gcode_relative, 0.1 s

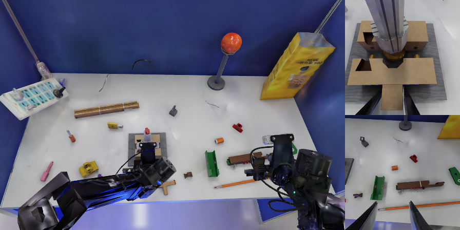R 241 -312 245, 72 7 -69, 9 -100 -1, 40. L 325 11 29, 70 1 -71, 2 -100 1, 22. Camera -2 9 853, 54 -10 -84, -6 -99 8

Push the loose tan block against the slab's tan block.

T1 G91 G1 X0.9 Y1.8 Z-0.8 A0.2 B0.0 C0.7 S41.1
T2 G91 G1 X-0.5 Y-0.3 Z0.0 A0.0 B0.0 C0.0 S10.5
